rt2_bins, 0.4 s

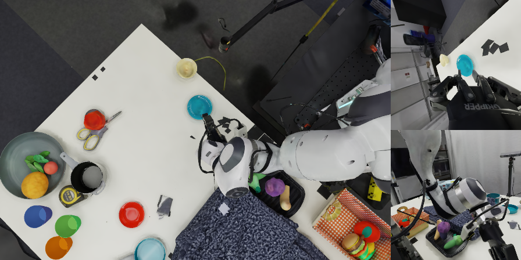R 377 -406 69, -39 -66 -64, 32 55 -77, 39. Camera 551 -309 1215, -10 -9 -99, -67 74 0

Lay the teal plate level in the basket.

0 130 118 102 128 128 128 139
